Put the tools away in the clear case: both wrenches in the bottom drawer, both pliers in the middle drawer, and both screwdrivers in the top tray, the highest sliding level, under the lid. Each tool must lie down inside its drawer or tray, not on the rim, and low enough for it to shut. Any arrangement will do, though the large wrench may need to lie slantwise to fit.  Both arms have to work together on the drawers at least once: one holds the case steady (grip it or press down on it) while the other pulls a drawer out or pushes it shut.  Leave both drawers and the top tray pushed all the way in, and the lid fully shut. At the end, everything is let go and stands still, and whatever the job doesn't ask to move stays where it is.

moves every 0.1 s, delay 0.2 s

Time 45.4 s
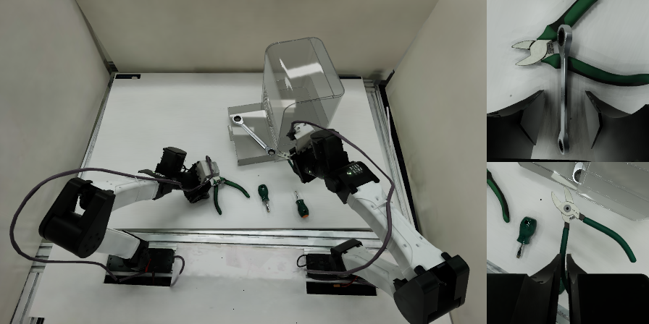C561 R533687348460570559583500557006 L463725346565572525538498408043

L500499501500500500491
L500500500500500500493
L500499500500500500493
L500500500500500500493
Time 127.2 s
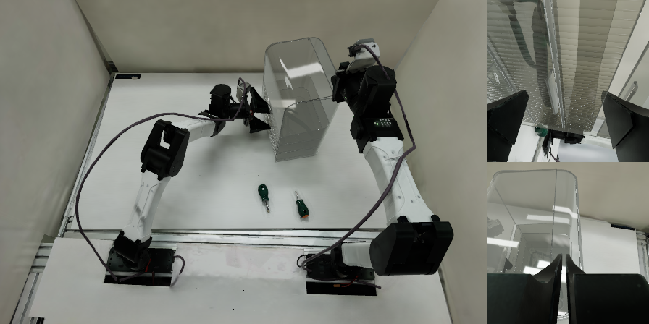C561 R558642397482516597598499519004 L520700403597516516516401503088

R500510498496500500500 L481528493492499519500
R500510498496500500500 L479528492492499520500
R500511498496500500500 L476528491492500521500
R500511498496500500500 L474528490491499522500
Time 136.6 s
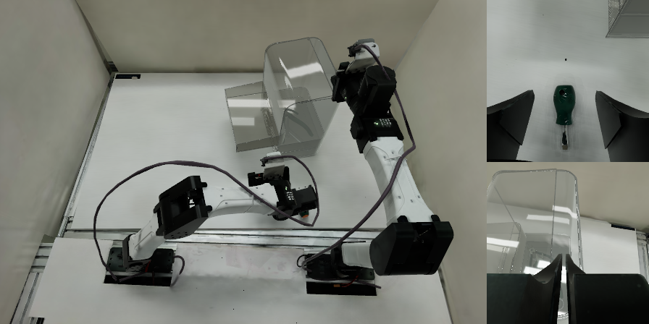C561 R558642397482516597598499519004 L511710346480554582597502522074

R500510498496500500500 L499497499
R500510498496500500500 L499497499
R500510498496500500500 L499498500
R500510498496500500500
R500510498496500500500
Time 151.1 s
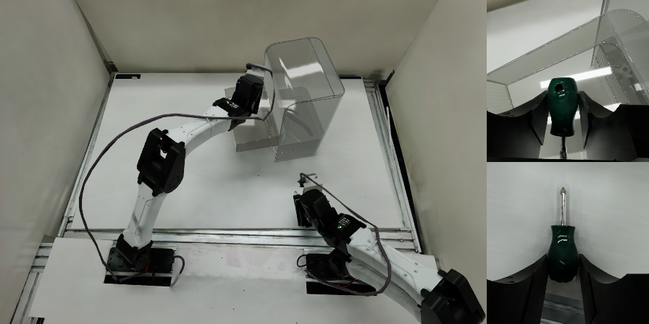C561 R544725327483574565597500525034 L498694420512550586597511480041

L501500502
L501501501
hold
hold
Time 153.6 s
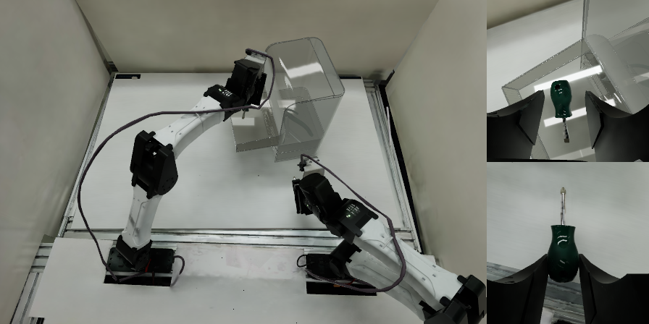C561 R540703330482572567597501525034 L500679417522550583595507470049

R453451533504509498490 L480507462492545502500
R453448534506509499490 L483507462496543499507
R454450533505509498490 L485502464501541494507
R456454536505509497490 L485501465504537491513
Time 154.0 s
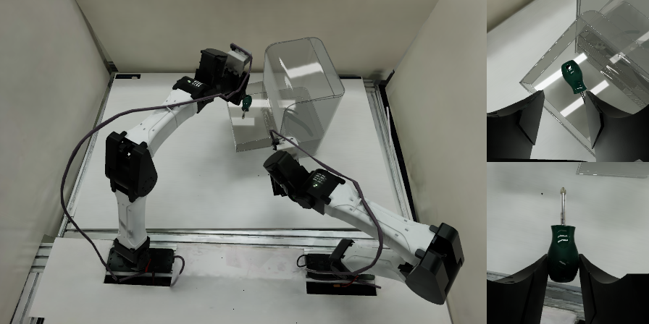C561 R521690341488574567598496522034 L489675412551556566578502438050

R458456540505509496490 L488498469508534488509
R465462549506510495490 L490497472510531487513
R472467555506510495490 L491498473510529487508
R486479564506511494490 L491498473511529487513
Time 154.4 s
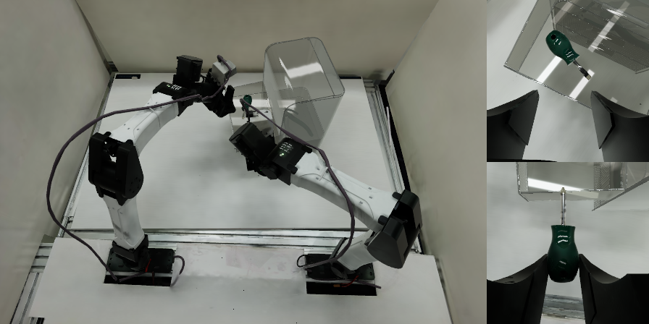C561 R504676354493571571599494515034 L482681404570554547558495419064

R499488570506511493490 L489498473512529486509
R515499574506512492490 L489501477512527487514
R521504574506510492490 L489503481511524488509
R522507572507509493490 L503508487509519491507
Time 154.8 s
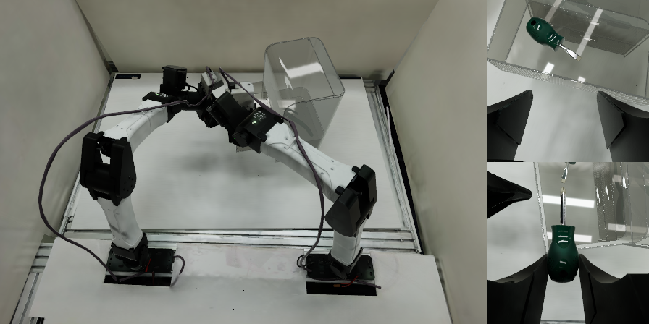C561 R496672374501567574599492506034 L477686399584544532539493408079

R520505575508508495490 L516519489506515493500
R512497554508505497490 L518522490502511496500
R506491532507503498490 L513522490499508497500
R502486512505500498490 L508513490498506498500
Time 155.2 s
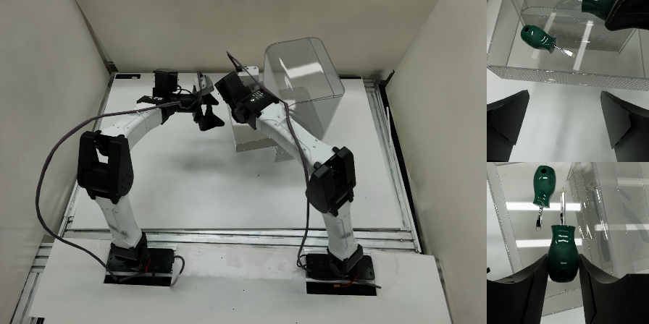C561 R503679395513565574599485496034 L476686399590534525527499404086

R498481505505500500490 L503507490499505498500
R498482504505500500490 L502507490498505498500
R498485503504500500490 L502508489498505498500
R499490502503500499490 L501507490498504498500
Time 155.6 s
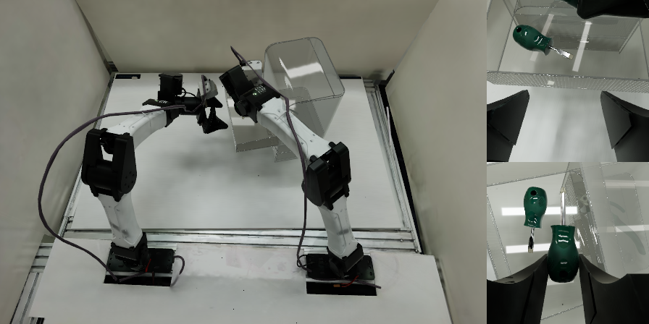C561 R505679400516564575598484493034 L479689399591534524525500403086

R499493501 L500506493498503499500
R500497500 L500503497
hold
hold
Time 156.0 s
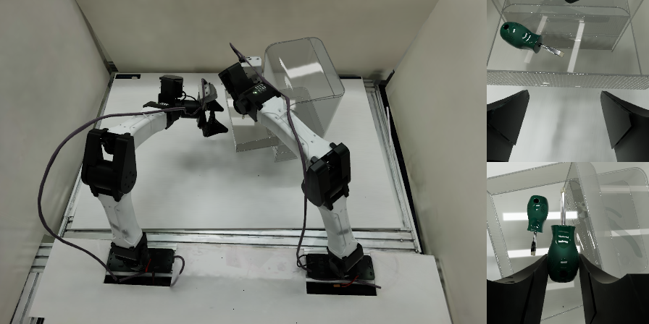C561 R505676401516561577598484493034 L479690396592533520522497402086

hold
hold
hold
hold
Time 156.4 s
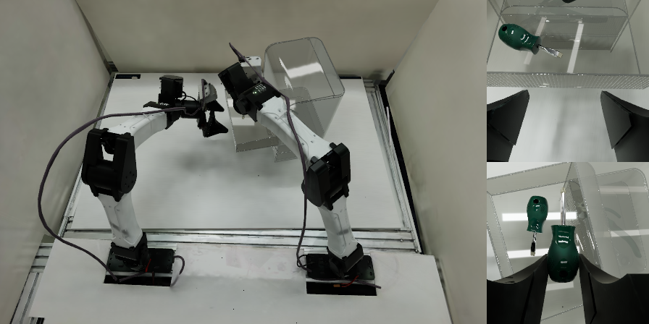C561 R505676401516561578598483493034 L479691396593532519521498402086

hold
L500498501
L500498502
L500498502
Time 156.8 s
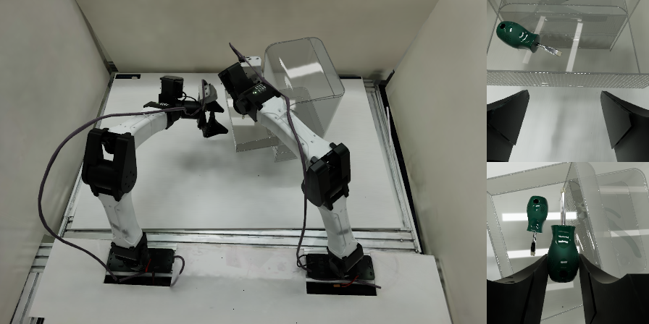C561 R505676401516561578598483493034 L479691395593533518521497402086

L500497502
R499512502500500503490 L500497502
R498522504501500505490 L500498502
R500536502499500506490 L499499502
R501537499498500507490
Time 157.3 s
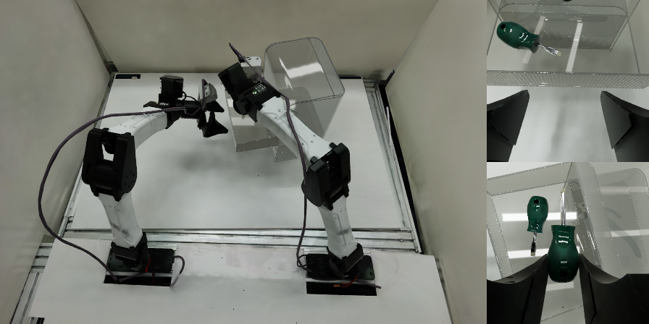C561 R504677401516561577598483493034 L479691396593533518521497402086

R499523499499500509490
R499513501501501510490
R499503503502501510490
R500500502503501509490
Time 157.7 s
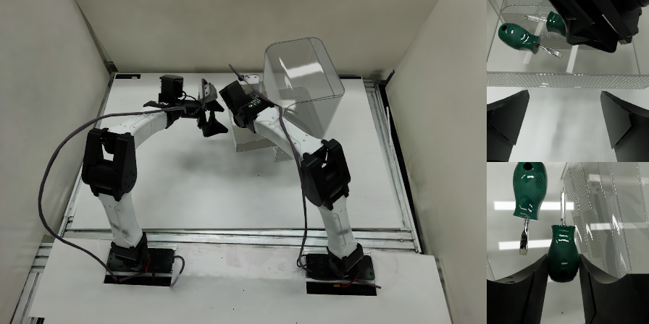C561 R505694399517566573598480495034 L479690396593532519521497402086

R500500500501501507490
R501500499500500506490
R501499499499500505490
R502499498499500504490
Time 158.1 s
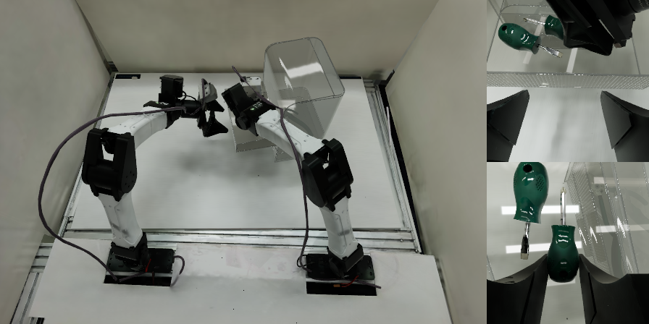C561 R505695400515564575599485493034 L479690396593532519521497402086

R502499498499500504490
R502499498499500504490
R502499498499500504490
R502499498
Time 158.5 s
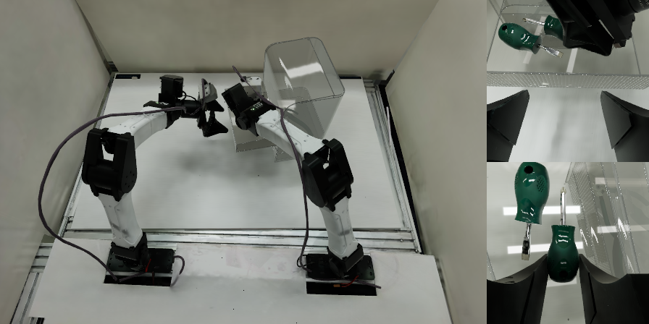C561 R505695401514564575599486493034 L479690396593532519521497402086

R501499498
hold
hold
hold
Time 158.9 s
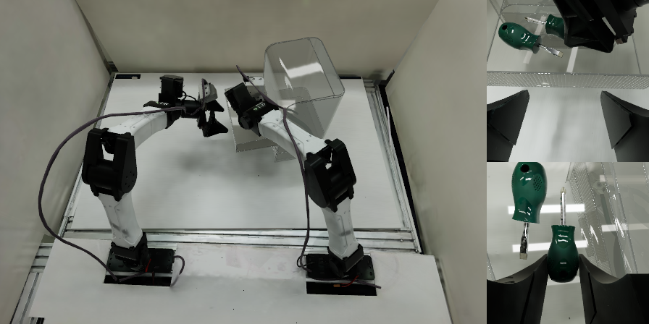C561 R505695400512566575599489493034 L479691396593533519521497402086

hold
R500499499500500499517
R500499499500500499517
R500499499500500499516
hold
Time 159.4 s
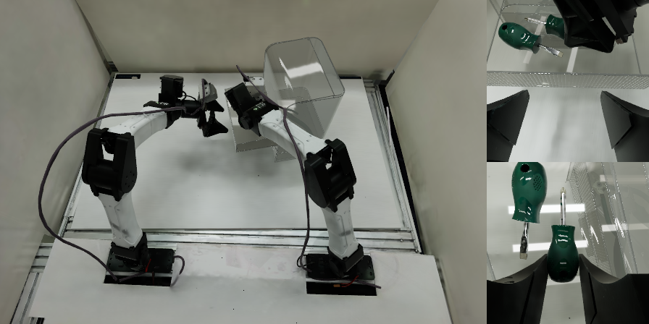C561 R505695400512566575599489493034 L479691396593533519521497402086

hold
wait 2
R501486492498500498500
R501473483497500497500
R497451483498499498500
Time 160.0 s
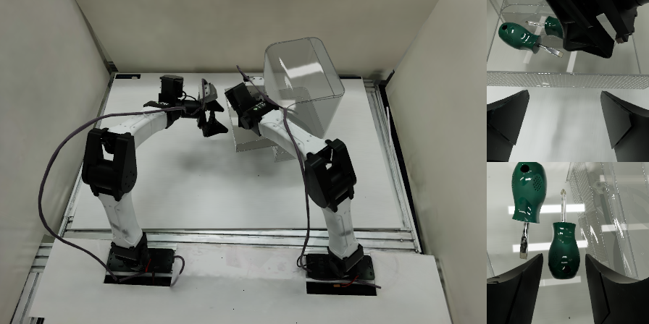C561 R505695400512566574599489493050 L479691396593533519521497402086

R490430486501498502500
R491438467502493503500
R497458445499490503500
R505487423494486500500
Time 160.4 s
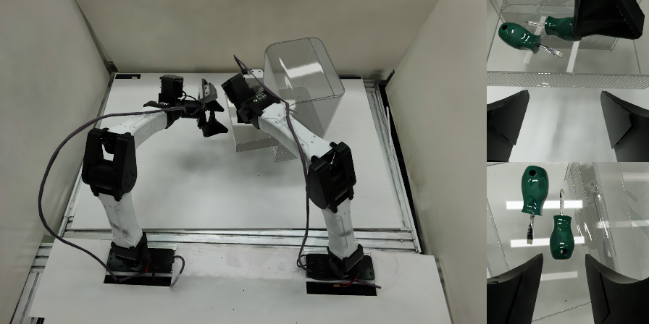C561 R504682397511566574599489495050 L479691396593533519521497402086

R502497419493484501500
R505501424493481502500
R509503427492478503500
R521502435491473503513
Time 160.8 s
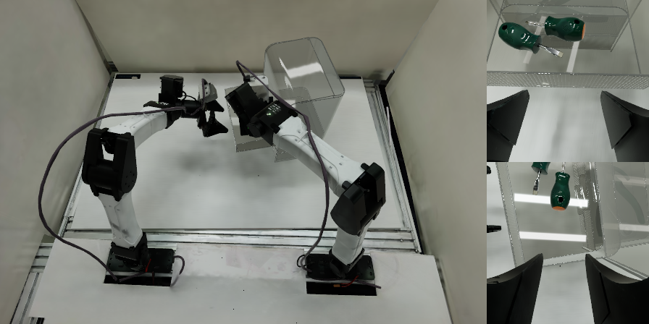C561 R506673374502569573599490507050 L479691396593533519521497402086

R530499441491469503513
R542499455492467502522
R551500466493467502514
R563503481493476500522
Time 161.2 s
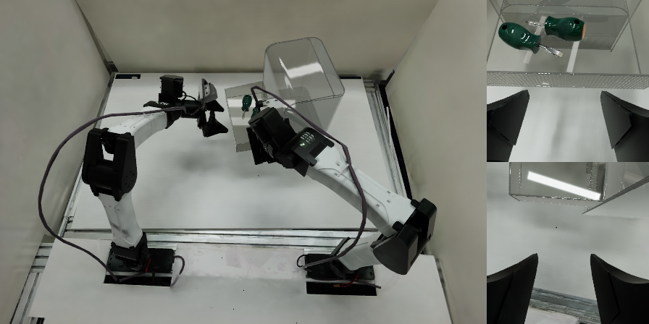C561 R513671355486573567596494526062 L479691396593533519521497402086

R568505487493483500514
R543507492494487499510
R516510493494488499500
R492512495495487499500
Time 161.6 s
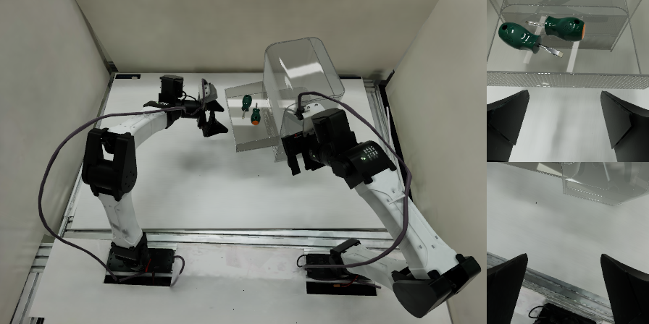C561 R539667347474574562592498539087 L479691396593533519521497402086

R487512498495489500500
R490510501496492500500
R491510503497494500500
R493509503497496500500
